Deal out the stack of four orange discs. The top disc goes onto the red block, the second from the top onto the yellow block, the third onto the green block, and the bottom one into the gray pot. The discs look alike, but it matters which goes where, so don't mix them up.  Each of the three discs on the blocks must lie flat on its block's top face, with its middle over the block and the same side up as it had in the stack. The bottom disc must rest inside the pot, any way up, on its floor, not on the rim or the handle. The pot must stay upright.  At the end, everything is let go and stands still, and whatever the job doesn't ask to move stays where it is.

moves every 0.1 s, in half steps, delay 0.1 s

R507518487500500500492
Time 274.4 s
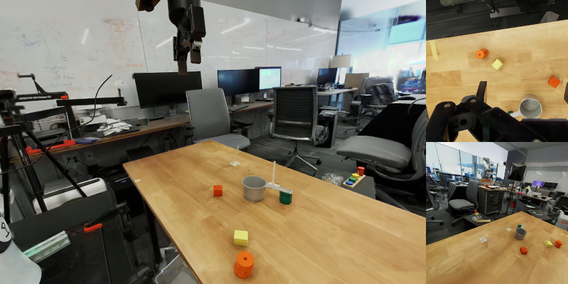C518 R488495365500597475454522586088e404409299

R514534477500500500492
R532572451502500500494
R546604428504500500500
R556632407506498499500
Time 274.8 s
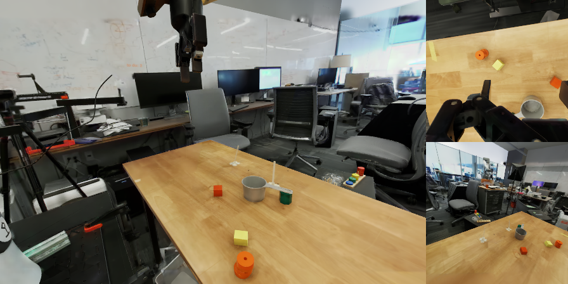C518 R490500363499597476455521587080e404409299

R560648397508498499500
R556654397512498499500
R552656401514496499500
R550658407514496499500
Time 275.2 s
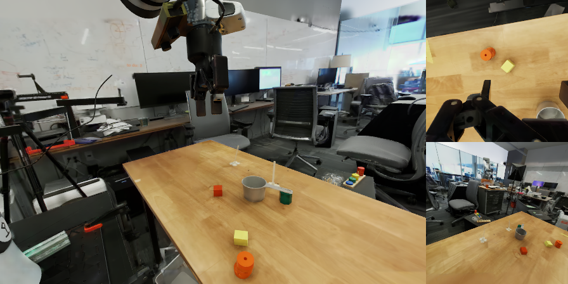C518 R499522349499598481456517588080e409409299

R549658410516496499500
R547662416516496499500
R545666420516498501500
R540672430514498501500
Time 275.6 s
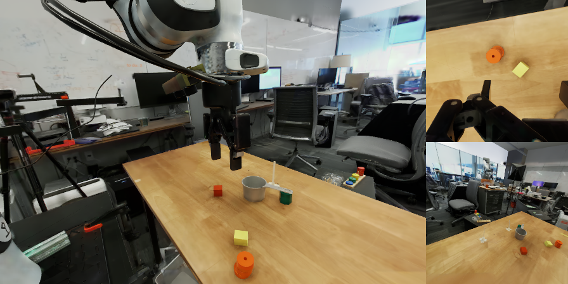C518 R506546336500599490456509589080e420410301

R537676439514498501500
R531660457514498501500
R523640468512498501500
R518604480510498501500
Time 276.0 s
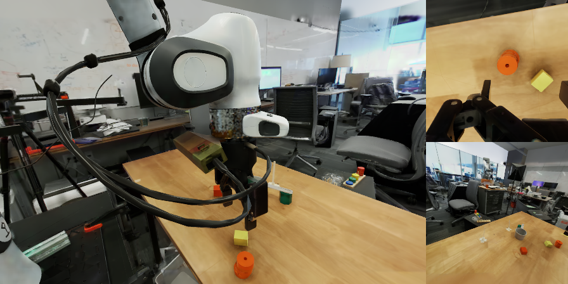C518 R510570327500600497456503590080e439415306

R517574493508498501500
R518546502
R517530507
R513516507
